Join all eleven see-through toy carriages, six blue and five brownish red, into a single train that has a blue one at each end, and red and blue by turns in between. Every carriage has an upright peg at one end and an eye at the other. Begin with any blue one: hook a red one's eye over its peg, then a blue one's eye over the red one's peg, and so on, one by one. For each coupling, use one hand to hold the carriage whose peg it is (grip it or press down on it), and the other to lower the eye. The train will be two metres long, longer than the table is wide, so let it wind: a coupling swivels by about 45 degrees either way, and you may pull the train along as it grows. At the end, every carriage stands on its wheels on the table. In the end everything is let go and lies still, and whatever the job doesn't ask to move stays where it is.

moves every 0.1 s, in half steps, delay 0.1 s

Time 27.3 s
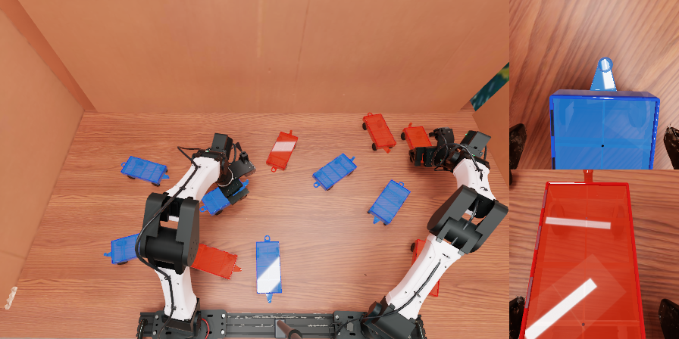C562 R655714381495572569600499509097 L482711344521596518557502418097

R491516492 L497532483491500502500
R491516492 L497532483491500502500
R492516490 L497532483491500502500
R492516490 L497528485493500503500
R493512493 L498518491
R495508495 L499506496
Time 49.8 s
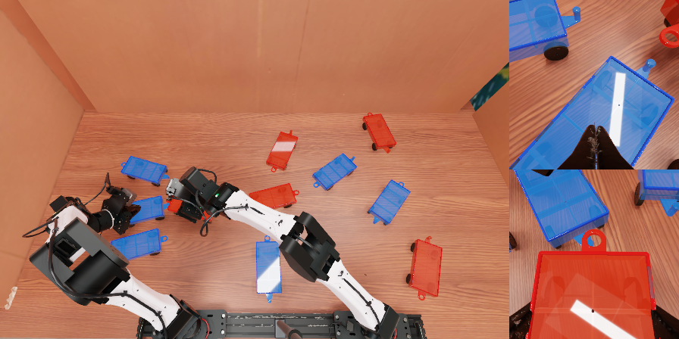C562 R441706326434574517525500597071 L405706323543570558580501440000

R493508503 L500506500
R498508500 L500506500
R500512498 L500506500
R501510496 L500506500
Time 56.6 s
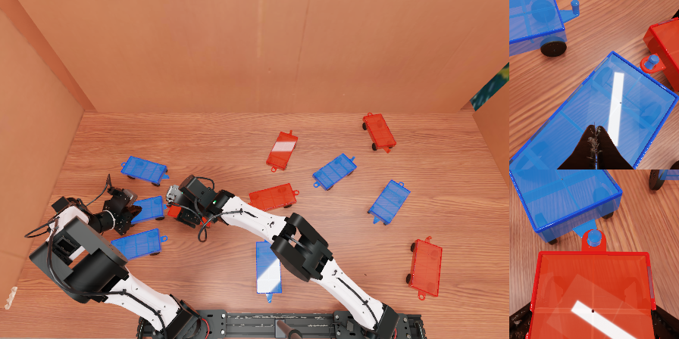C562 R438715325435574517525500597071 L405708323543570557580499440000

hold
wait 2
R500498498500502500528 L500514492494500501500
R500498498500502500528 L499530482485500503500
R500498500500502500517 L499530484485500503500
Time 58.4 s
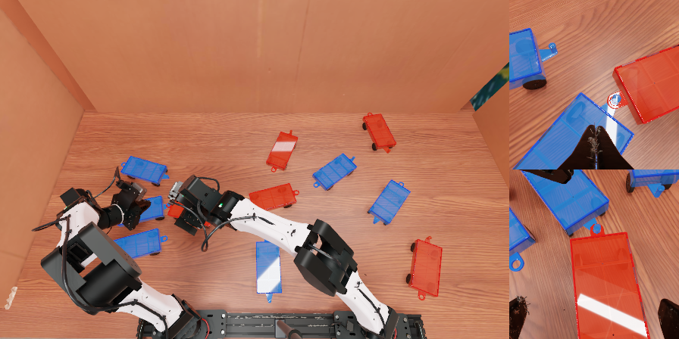C562 R451700317443578525543502590097 L419699325547567557578499438000

R579474472499548496500 L591468511513498486500
R574462475502546498500 L588468509513498486500
R576454476504548501500 L578488507509498485500
R583456473504550501500 L566508504507498487500
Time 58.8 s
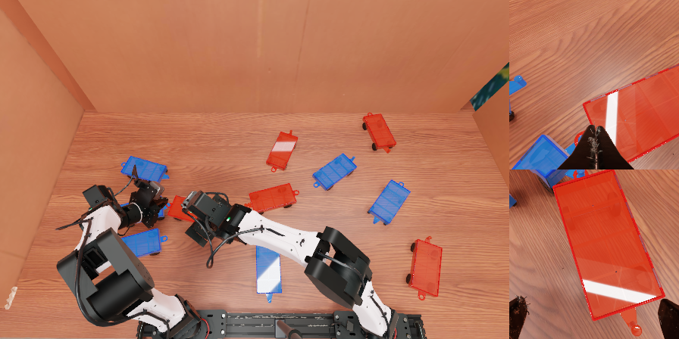C562 R462702311454583531559502581097 L432699327549562561577500437000

R571460479504546501500 L553512500502498488500
R575462478502546500500 L536508493506500489500
R584466473500550498500 L522502494516502491500
R578470476502544498500 L516500491516504493500
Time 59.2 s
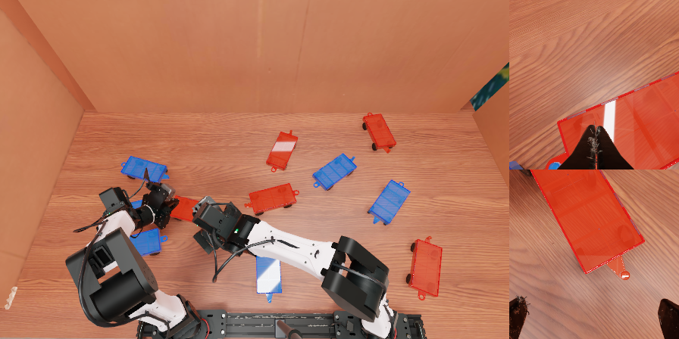C562 R473701306464586537573501568097 L437704328551559563577500436000

R576466476504546501500 L516496491510504492500
R584468473504548501500 L511492494505504493500
R578472476504544501500 L507490495505502495500
R578470476504546503500 L505490497505502497500
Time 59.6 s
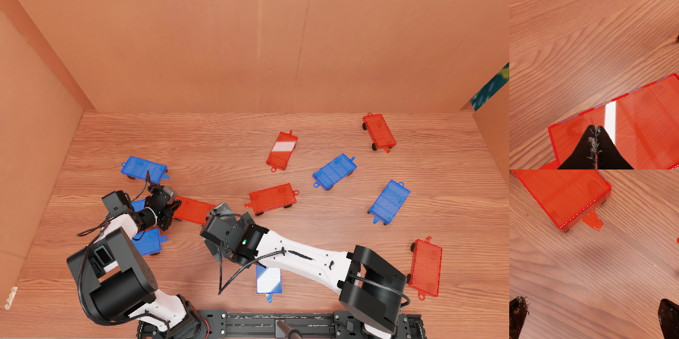C562 R482701301473588539583500556097 L439704327554556563576499436000

R584472473502550500500 L505490497
R578474476504544501500 L505492497
R575472478505546505500 L505490497
R584474473504548503500 L505492497
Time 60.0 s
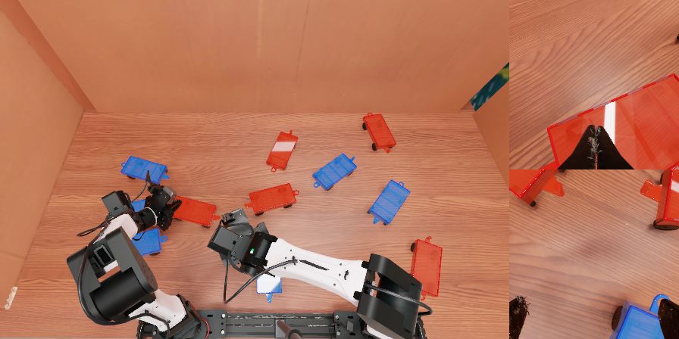C562 R493700295485590540593499538097 L439704327554556563576499435000

R578478476504542503500 L503492496
R567484480507540505500 L505492497
R563492481507536503500 L503490496
R563498481506534501500 L503490496
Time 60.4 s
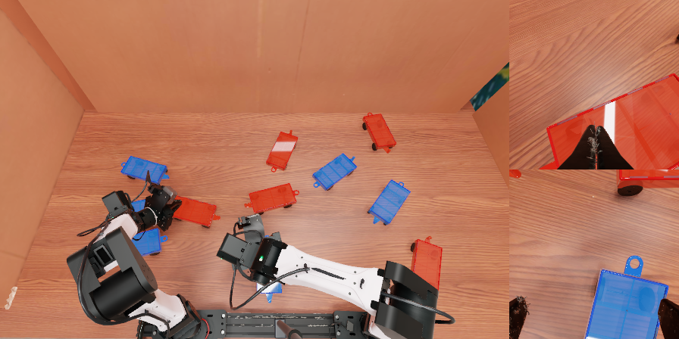C562 R502700290493592539598499521097 L439704327554556563576499435000

R555496488508530501500 L505490497
R549492491508526501500 L503490496
R540488495510520502500 L503490496
R528490501514514503500 L503490496
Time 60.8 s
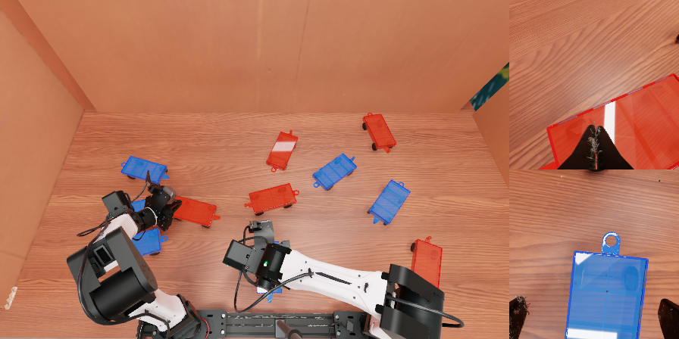C562 R507702288498593537599498511097 L439704327554556563576499435000

R523494506516512503500 L503490496
R519498510518510503500 L503490496
R518500512520510504500 L503492496
R518502512520510502500 L503494496
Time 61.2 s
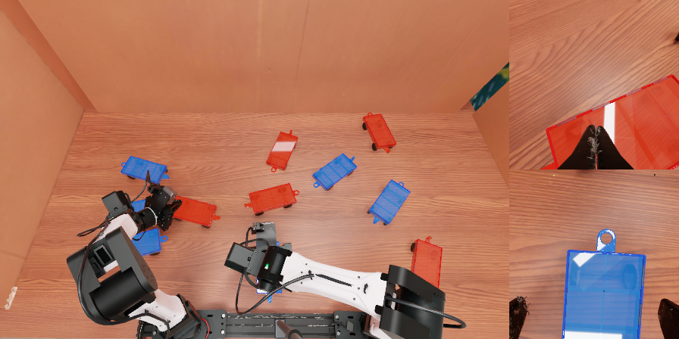C562 R508704287497592539600499508097 L439704327555555563576499435000

R520500510518510499500 L503494496
R520496510515510499500 L500494498
R521496508513508498500 L500494498
R521496508513506498500 L500494498
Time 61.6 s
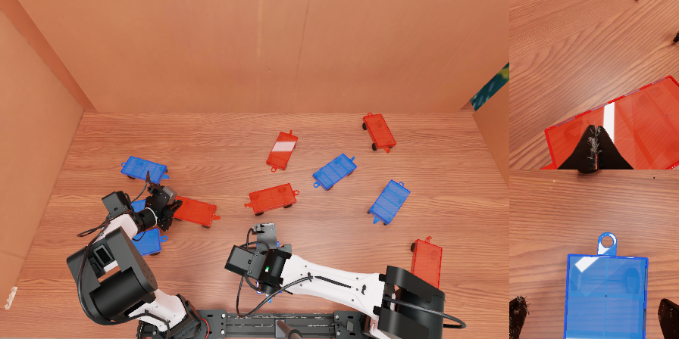C562 R507705288497591542600501506097 L439704327555555563576499435000

R521496506511506498500 L500494498
R521496506511506498500 L500494498
R521496506511506498500 L500494498
R521496506511506498500 L500494498
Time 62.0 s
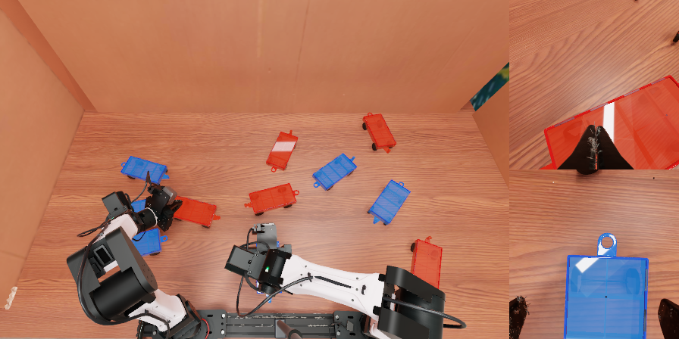C562 R507705288497590543600501505097 L439704327555555563576499435000

R521496506511506498500 L498494500
R521496506511506498500 L498494502
R519496506511504498500 L498494502
R515492505511504498500 L500496502
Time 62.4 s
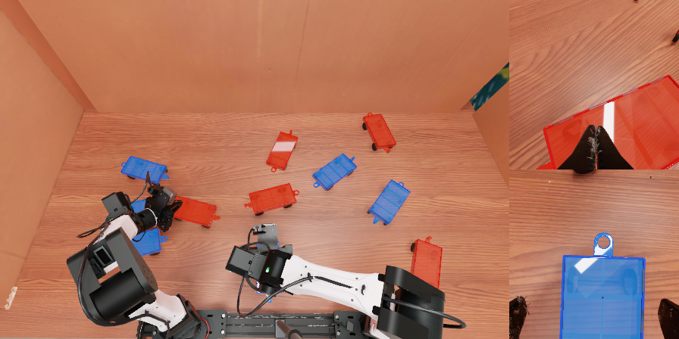C562 R509706288499590544600499504097 L439704327555554563576499435000

R507486505508502501500 L500496502
R503486505507502503500 L500496502
R503486505506502503500 L500496502
R504486503 L500496502
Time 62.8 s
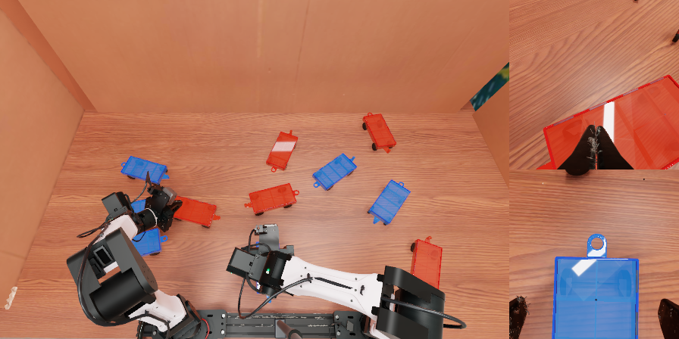C562 R510706288500589545600498504097 L439704327555554563576499435000

R504486503 L500496502
R504486503
R504486503
R504486503
R504486503
R504488503
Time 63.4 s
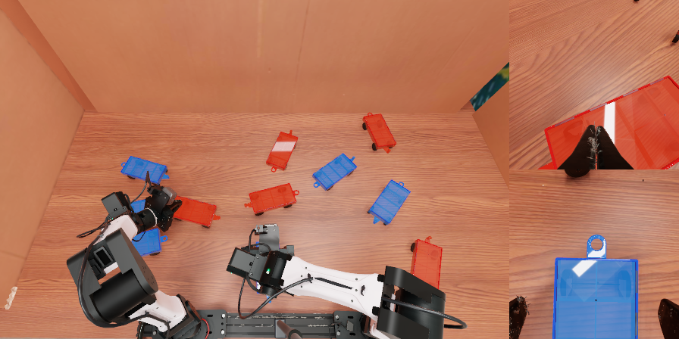C562 R510705289499589546600499503097 L439703327555554564576499435000

R504494501
hold
hold
hold
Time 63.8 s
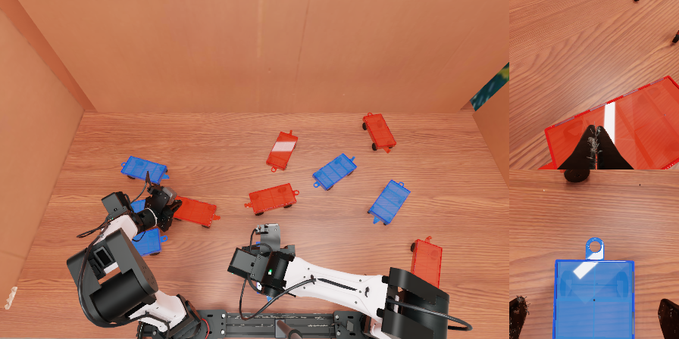C562 R510704289499588547600499503097 L439703327555554564576499435000

hold
R500516500
R500528500
R502536498
R504538499
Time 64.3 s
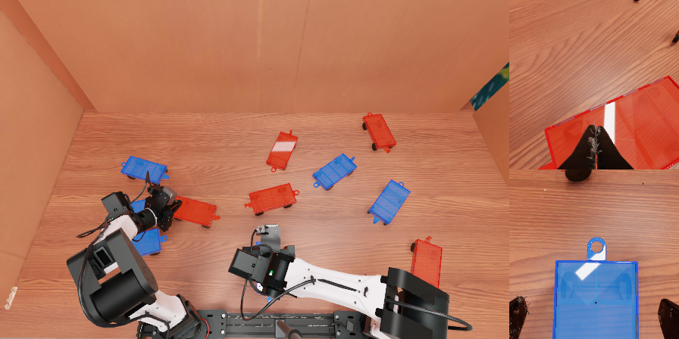C562 R510706289497588548600502503097 L439703327555554564576499435000

R504538499
R505540497497500493500
R507540497497500493500
R507538497497500493500
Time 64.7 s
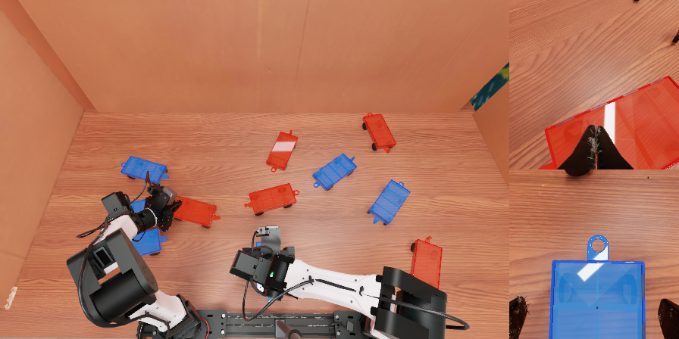C562 R509709289496588548600503503097 L439703327555554564576499435000

R507538497497500493500
R507536497497500493500
R507530497498500491500
R507524497498500491500
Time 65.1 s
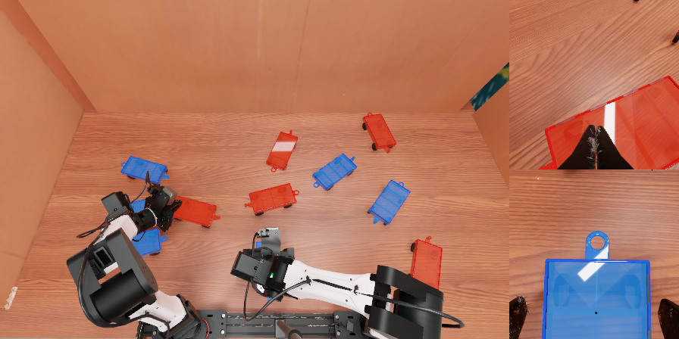C562 R510712289496588548600503503097 L439703327555554564576500435000

R504522499497500493500
R504520499497500493500
R504520499497500493500
R504520499497500493500
R504520499497500493500
R502520498497500493500
R502514500
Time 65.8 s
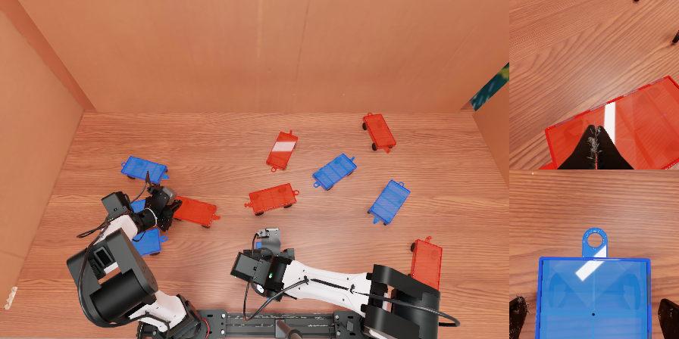C562 R510714289498588548600501503097 L439703327555554564576500435000

R500506500
R498502502
hold
R498502502500500500462
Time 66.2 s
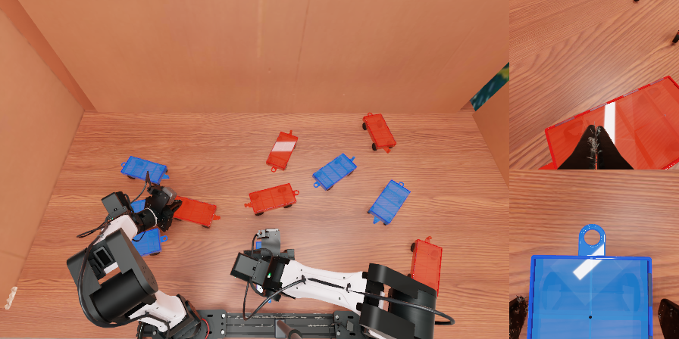C562 R511715288499588547600500503097 L439703327555554564576500435000

R498502502500500500462
R498502502500500500482
R498502502500500500489
R498502500500500500489
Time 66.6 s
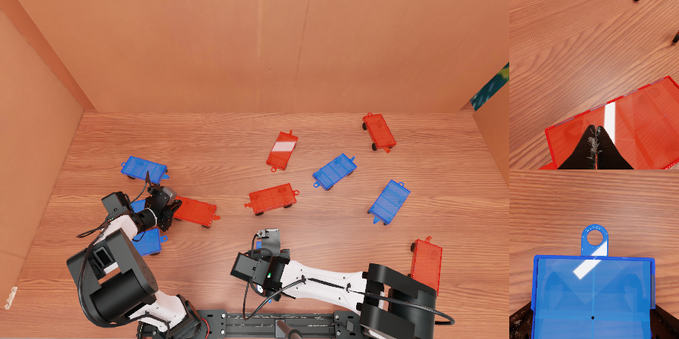C562 R510715288499588547600500503071 L439703327555554564576500435000

R498502500500500500489
R495472503 L500504500
R493442505 L500508500
R484412507501496504490 L500512498
R455396522504490513490 L501512496
R439390531503482517490 L503514494
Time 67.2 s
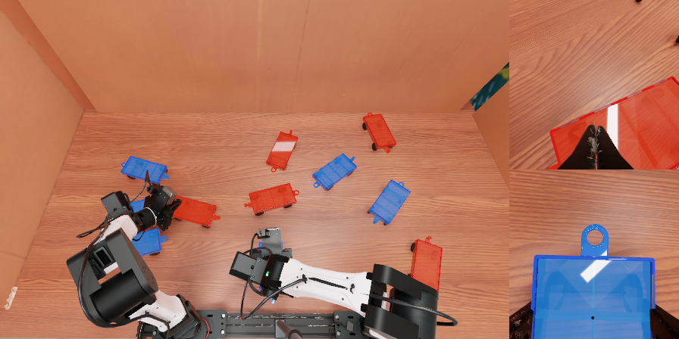C562 R512710288503589546600495503071 L439703328554554565576502435000

R434398534502476513490 L503514494
R457424524499480508490 L503514494
R448448529499472508490 L503516494
R434464534497466506490 L503518494
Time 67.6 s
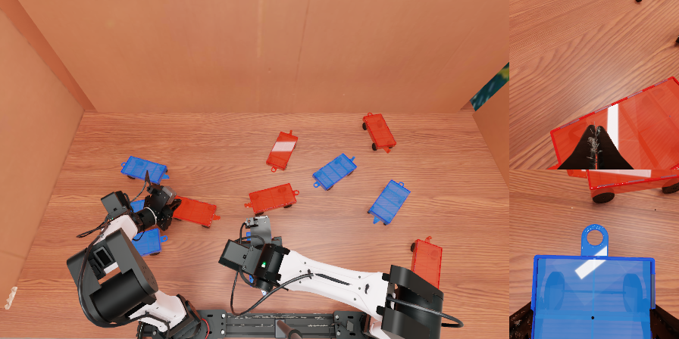C562 R503697293494588547599499514071 L439703328554554565576502435000

R432472536497466506490 L505518493
R425484539495462503490 L505520493
R423492540495458503490 L506522491494500497500
R426492537495460503490 L506522491494500497500
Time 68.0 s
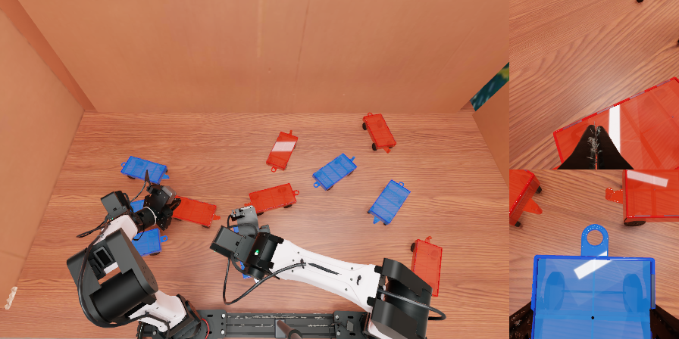C562 R492695299485588545596501529071 L438703328554553565576503435000

R433506532495462503490 L506524489493500495500
R438516529495464503490 L506526489493500495500
R444522526495468503490 L508526489493500495500
R453520522495472503490 L508528489493500495500
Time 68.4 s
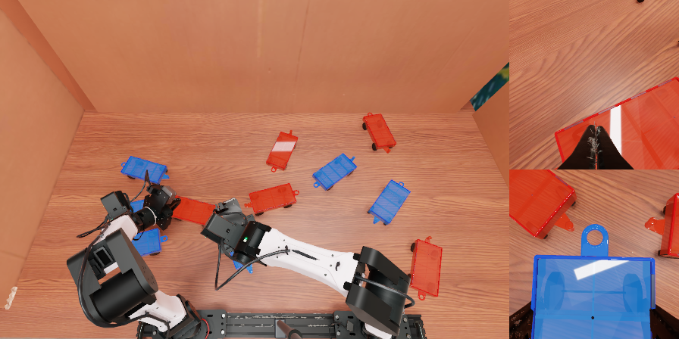C562 R484699304479589542591501542071 L438703328553553566576504435000

R462506517497478506490 L508528489493500495500
R471504515499486506490 L509528487491500494500
R475502512501494506490 L509530487491500494500
R480506510501498506490 L509530487491500494500
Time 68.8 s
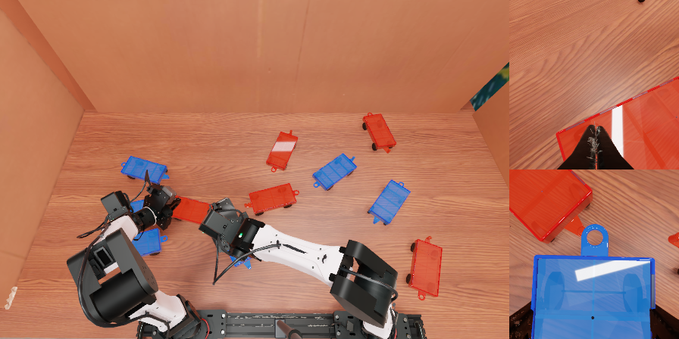C562 R480703306476589539587501550071 L438703328553553566576505435000

R484508509501500504490 L509530487491500494500
R488510508501502504490 L509530487491500494500
R493512507 L509530487491500494500
R497516507502504502490 L507530487491500494500
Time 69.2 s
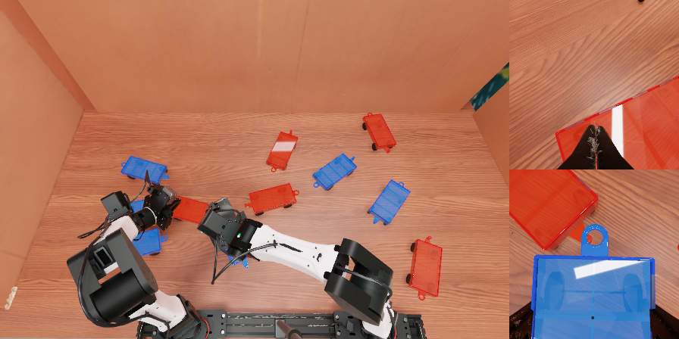C562 R478704307474588541587502550071 L438703328553553566576505435000

R501516504 L506530489491500494500
R504516503 L508530489491500494500
R504512501 L508528489491500494500
R502508500 L508526489491500494500
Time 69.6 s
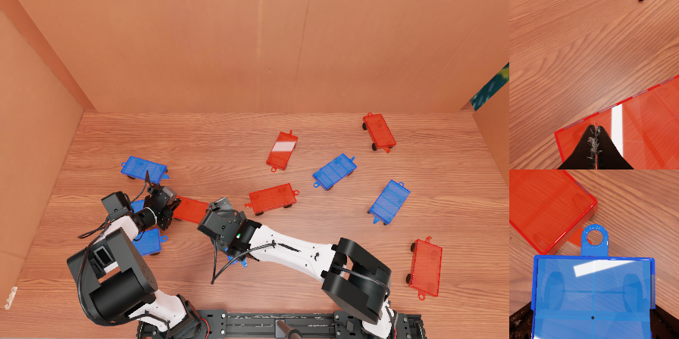C562 R478706307474587542587502548071 L438703328553553566576505435000

R502508500 L507528487491500494500
R502508500 L506526489491500494500
R502508500 L506528489491500494500
R502508500 L508526489491500494500
R502508500 L509526487491500494500
R502508498 L508526489491500494500
R502506500 L506526489491500494500
R502506500 L506526489491500494500
R502506500 L506526489491500494500
R502506500 L508526489491500494500
R502506500 L508526489491500494500
R502506500 L506520489493500495500
R502504500 L506518489493500495500
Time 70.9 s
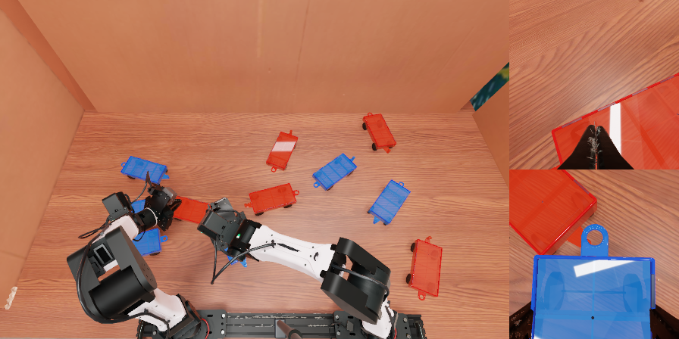C562 R478706307474587542588502548071 L438705328553553566576504435000

L506518491493500495500
L506518491495500495500
L506518491494500497500
L506516491494500497500
L506516491494500497500
L506516491494500497500
L506516491494500497500
L506516491494500497500
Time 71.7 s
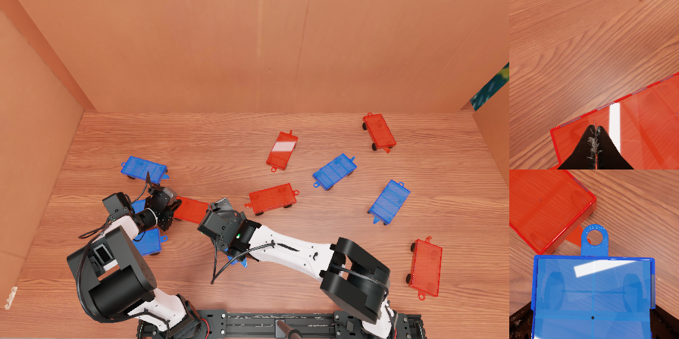C562 R478706307475587542588502548071 L439705328554554565576503435000

L505514493
L503510496
L500504498
hold
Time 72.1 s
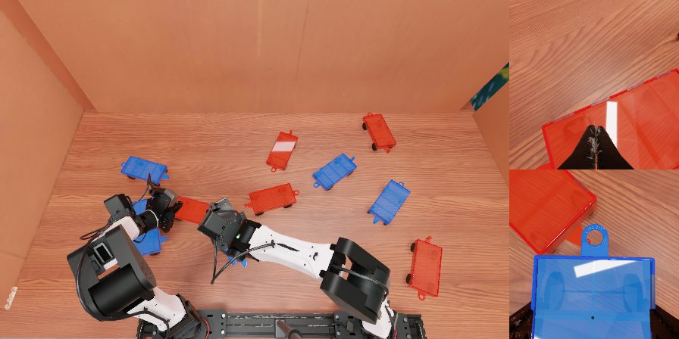C562 R478706307475587542587502548071 L439707327554554564576501435000

hold
R496506497 L500504500
R493510497 L500504500
R490514498500498500490 L500506500
R488516498 L500506500
R486514497 L500506500
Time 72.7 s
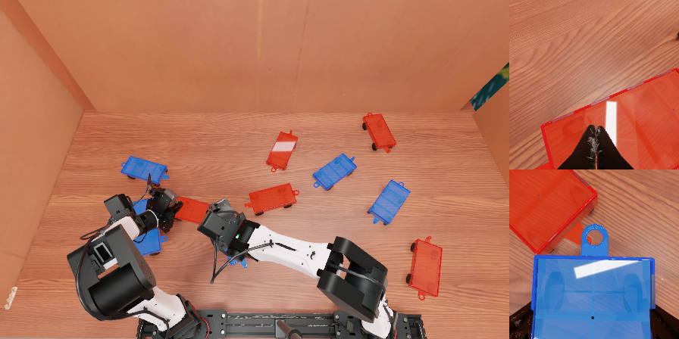C562 R478708307475588541588502548071 L439707327554554564576500435000

R489506496 L500506500
R491502496 L500504500
R491496496
R491496496
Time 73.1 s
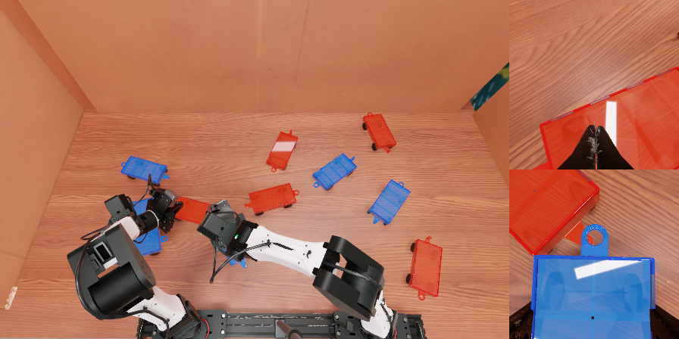C562 R478710307475588541588502548071 L439707327554554564576501435000

R491496496
R491496496
R491496496
R493496497
R496496499
R498496502
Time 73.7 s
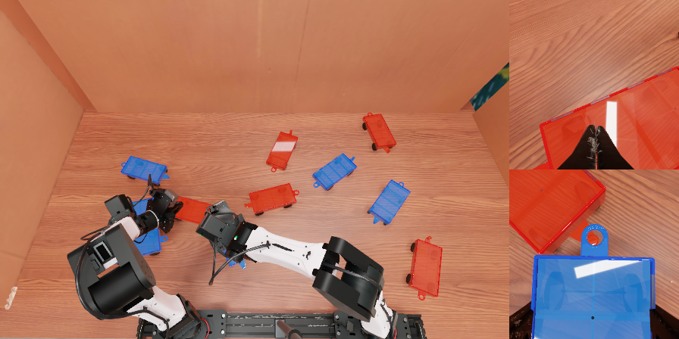C562 R477710307475588541587502549071 L439707327554554564576501435000

R498496502
R498496502
R498498502
R498498502
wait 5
R498498500 L500518490492498500500
R496498497500498500490 L499536482484496501500
R501516496496498497490 L499532484484496501500
R505530497495498493490 L499532484485496501500
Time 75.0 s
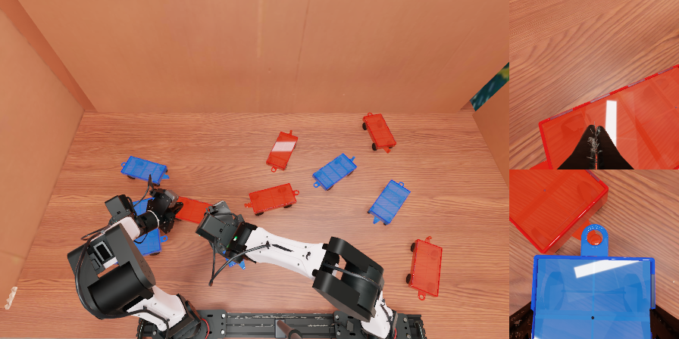C562 R476710306474588541587503549071 L439708327554555564576500435000

R505536497495498493490 L499530484485496501500
R502522500 L499530484485496501500
R499508504502500498490 L499532484485496501500
R497500504 L499532484485496501500
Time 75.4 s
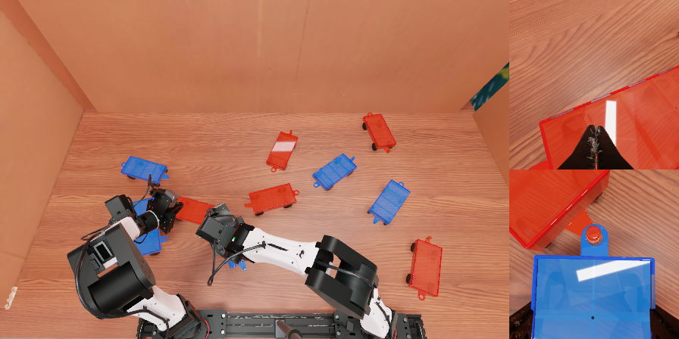C562 R477714306477589540587501549071 L439708327554554564576500435000

R500498502500500500490 L499530484485496501500
L499530484485496501500
L501530484485496501500
L500524488489498502500
L500518490492498500500
L499514494494498501500
L499510496496498501500
L500504498498500500500
L500500502500500500500
hold
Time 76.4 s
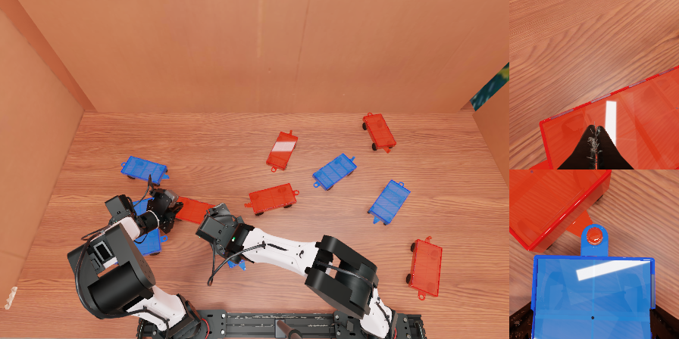C562 R477714306477589540587501549071 L439708327554554564576500435000

hold
hold
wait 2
R498498502500500502528 L498518491491498502500
R498498502500500502528 L497534481483496503500
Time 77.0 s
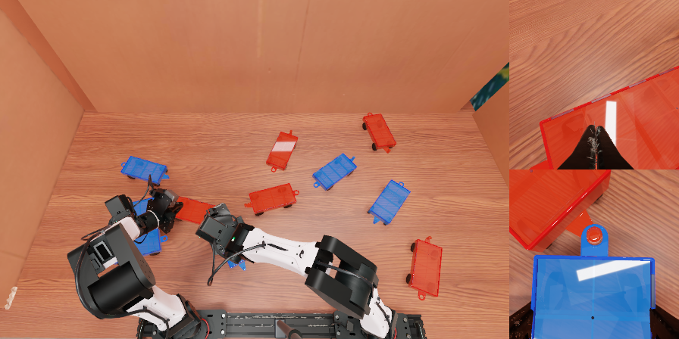C562 R477714306477589540587501549080 L439708327554554564576500435000

R498500500500500500517 L497534481485496503500
L497532483485496503500
R495472503502500502500 L498500487489498502500
R491446506503500505500 L497468495494498501500
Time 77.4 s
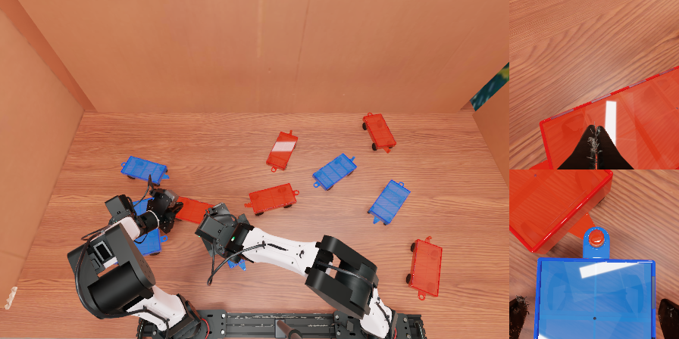C562 R476714306477589539587501549097 L439708327554554564576499435000

R486420510504500509500 L496436501502500502500
R482400511506500511500 L493406513511500506500
R499388514506500511500 L502408513514512513500
R515378519508502512500 L516428501510524514500
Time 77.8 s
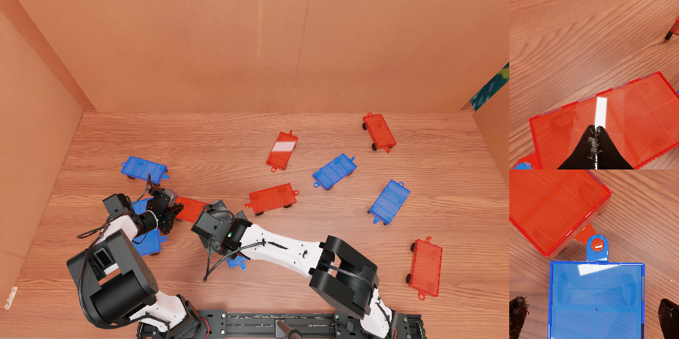C562 R475706307478589539587500549097 L441701324556557560576493436000

R519392518508502512500 L521456496507528516500
R535424529508502510500 L519468497510528520500
R551458534507502507500 L516474499510528520500
R569480533 L517476497508528520500
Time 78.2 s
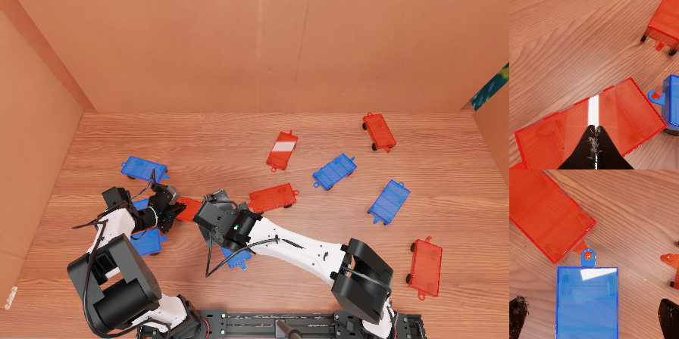C562 R478695310475588541588502548097 L445699321561560551569490428000

R576494529502500498500 L517476495509530518500
R580498527 L520480494509532518500
R582496530504498501500 L522482492508532520500
R585494533504500501500 L524486490506534520500
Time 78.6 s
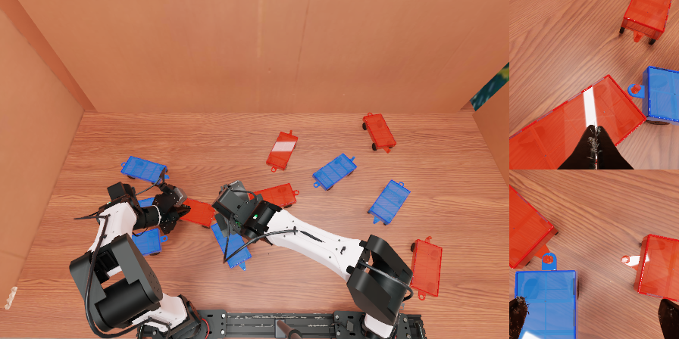C562 R491695317477587543589502545097 L450697318565565539557492418000

R565492523 L515486495507526516500
R563492522506498501500 L515486495509528516500
R567492525506498503500 L520486492507530516500
R581492532 L527486489505534517500
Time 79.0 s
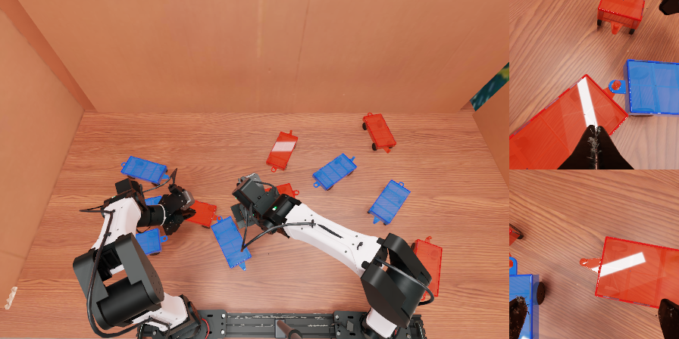C562 R502696323477587545590501543097 L455697315566569529546493412000

R561488524 L515486497507526516500
R559490521506496501500 L515488495507526516500
R563492524506496503500 L518488489507528516500
R576492529506498503500 L525486486507532518500
